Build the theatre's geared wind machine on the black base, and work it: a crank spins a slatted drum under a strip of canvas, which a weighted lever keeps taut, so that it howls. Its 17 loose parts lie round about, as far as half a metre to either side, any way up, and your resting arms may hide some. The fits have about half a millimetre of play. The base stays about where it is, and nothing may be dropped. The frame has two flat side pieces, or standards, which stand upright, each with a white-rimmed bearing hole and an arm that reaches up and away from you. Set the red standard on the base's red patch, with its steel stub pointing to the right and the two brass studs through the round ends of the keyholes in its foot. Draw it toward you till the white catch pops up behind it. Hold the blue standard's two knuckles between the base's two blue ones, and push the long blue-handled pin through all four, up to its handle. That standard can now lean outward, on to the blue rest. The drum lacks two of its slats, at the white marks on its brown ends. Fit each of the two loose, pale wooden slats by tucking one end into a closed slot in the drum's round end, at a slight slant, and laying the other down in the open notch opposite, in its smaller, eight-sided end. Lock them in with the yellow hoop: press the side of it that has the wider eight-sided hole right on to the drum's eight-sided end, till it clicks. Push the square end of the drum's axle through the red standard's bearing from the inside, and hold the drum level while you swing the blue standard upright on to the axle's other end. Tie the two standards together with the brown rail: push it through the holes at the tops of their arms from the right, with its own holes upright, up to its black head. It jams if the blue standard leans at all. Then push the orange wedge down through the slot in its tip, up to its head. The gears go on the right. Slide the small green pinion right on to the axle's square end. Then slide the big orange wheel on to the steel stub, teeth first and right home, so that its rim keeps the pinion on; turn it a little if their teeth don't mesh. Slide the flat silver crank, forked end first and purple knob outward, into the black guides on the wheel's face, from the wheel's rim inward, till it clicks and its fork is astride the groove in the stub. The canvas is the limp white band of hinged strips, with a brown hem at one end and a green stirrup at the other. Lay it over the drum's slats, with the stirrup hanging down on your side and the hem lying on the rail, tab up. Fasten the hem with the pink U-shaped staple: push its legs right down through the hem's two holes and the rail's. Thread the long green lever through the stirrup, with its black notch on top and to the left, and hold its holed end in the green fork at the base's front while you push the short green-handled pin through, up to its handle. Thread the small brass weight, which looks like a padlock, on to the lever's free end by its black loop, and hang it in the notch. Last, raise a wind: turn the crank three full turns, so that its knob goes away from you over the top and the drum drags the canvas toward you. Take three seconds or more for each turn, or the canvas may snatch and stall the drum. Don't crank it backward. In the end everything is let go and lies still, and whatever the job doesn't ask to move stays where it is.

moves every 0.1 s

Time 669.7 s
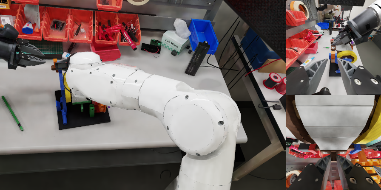C552 R470666408478564574404500471013e544588307 L445663397583550524530497405026e400615302

hold
hold
hold
R500501500501501500490
R500502500
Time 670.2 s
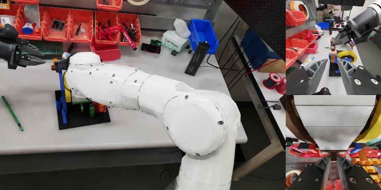C552 R470666408478563574404500472013e544588307 L445663397583550524530497405026e400615302

R500504499
R501503499
R501503499
R501503500
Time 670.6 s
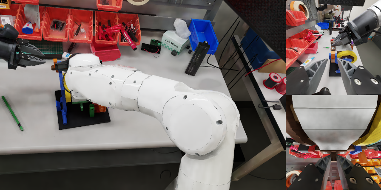C552 R470667408478563574404500472013e544589308 L445663397583550524530497405026e400615302

R500503500
R501503500
R500500500
hold
